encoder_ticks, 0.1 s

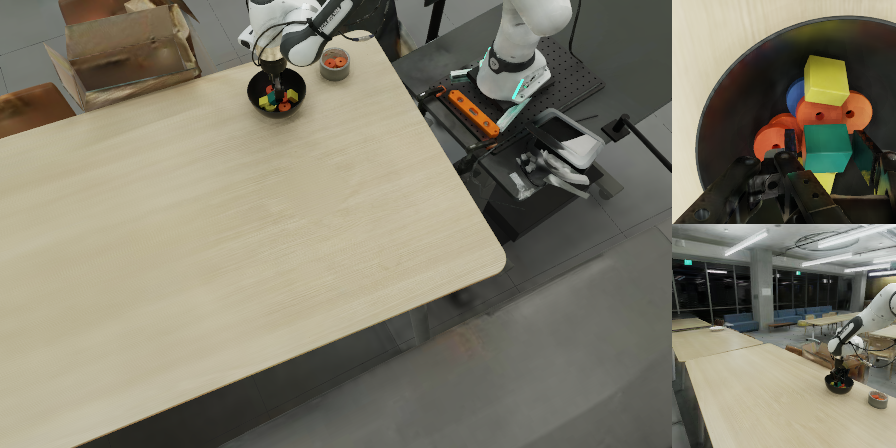R joints -21 39 -7 -101 8 140 -15, 585 -308 48, 0 1 -100, 32 95 1, 42. Camera 1014 682 1303, -25 -38 -89, -85 53 0
1804,2490,1968,900,2144,3646,1878,42

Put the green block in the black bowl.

1808,2457,1963,896,2138,3616,1883,41
